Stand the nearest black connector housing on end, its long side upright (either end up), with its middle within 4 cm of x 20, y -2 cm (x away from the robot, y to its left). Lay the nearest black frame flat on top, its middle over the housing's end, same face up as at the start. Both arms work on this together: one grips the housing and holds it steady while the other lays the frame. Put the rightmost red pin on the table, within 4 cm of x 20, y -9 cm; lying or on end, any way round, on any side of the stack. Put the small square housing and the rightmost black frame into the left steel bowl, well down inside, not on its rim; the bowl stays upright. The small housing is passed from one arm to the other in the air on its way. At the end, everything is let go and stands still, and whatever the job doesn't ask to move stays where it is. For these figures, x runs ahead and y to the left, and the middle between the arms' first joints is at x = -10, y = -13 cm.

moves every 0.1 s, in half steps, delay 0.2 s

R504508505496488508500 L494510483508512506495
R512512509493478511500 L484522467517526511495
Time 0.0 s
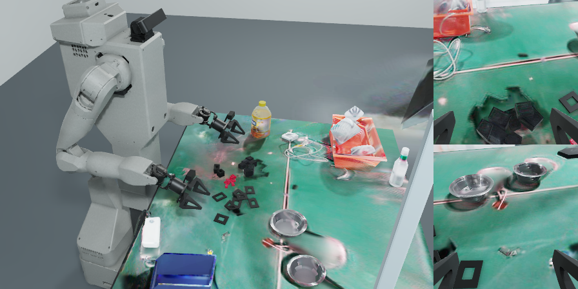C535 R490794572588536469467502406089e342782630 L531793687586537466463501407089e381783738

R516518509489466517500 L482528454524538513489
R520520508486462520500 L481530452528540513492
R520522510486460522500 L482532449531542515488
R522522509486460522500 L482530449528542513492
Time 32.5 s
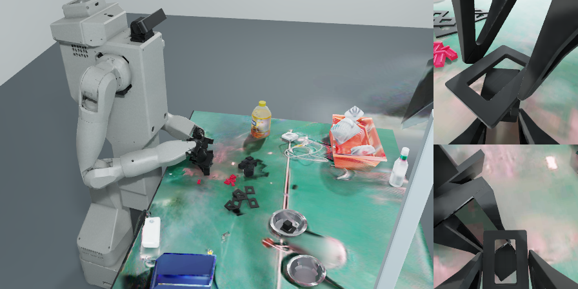C535 R488820668527582551588500453043e369791616 L487831669520536409402500479029e375779742

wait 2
R498502501
R500504500
R500504500500500500514
R500502500500500500512
R499500503500500500509
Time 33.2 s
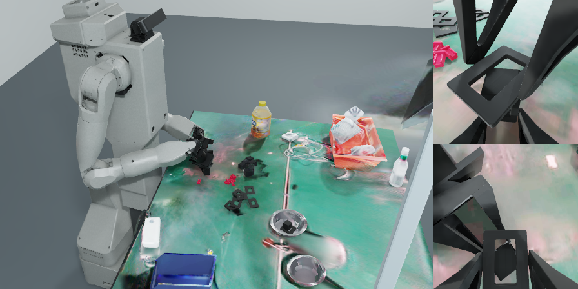C535 R488820668527582550588500453045e369791616 L487831669520536409402500479029e375779742

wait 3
R499486498
R498474494
R491460482e494498506 L500500500500500500517
R487454470e490498497 L500498500498500501517
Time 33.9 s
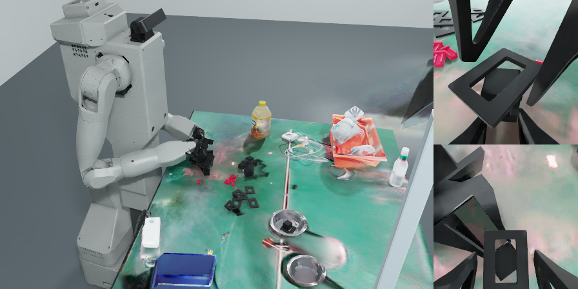C535 R487819668526582551589500454054e369791616 L487831669520536409402500479029e375779742

R480448456500502500506 L495498517498500501512
R471448447500500500506 L492498532
R473458446498500501506e474494481 L491496546
R479470452e477496495 L486496551
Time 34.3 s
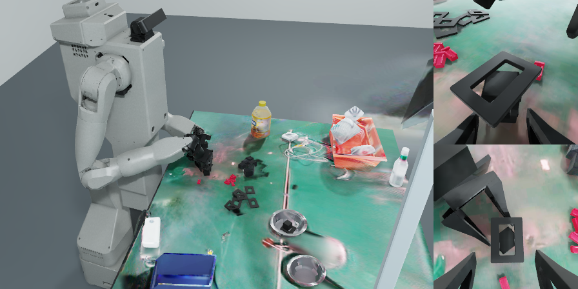C535 R483808661526582552589501455059e367791614 L487831671520535409402500478045e374778743

R486484486 L487468553
R491494505 L485446554
L488444544
Re497500520 L489460534
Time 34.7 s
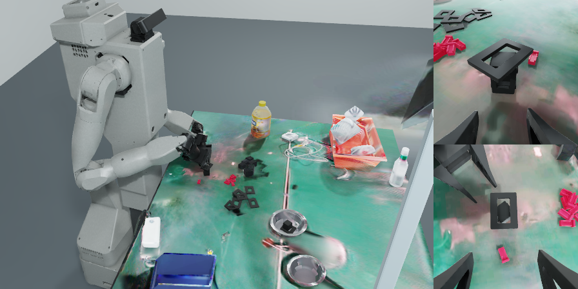C535 R481805654526583550588500453061e364790611 L485827680520535409402500478045e372776748

Re497500520 L491482518
R501498504 L496494506
hold
hold
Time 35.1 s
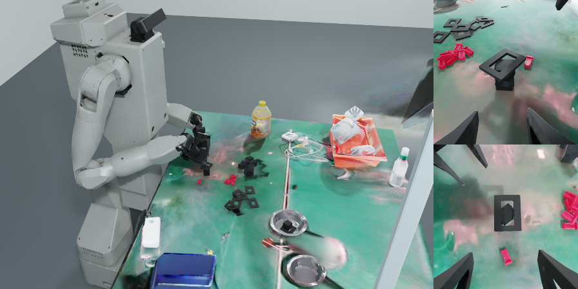C535 R480805655526582551589501454061e363790613 L484820686520536409402501478045e369773752

hold
hold
hold
hold
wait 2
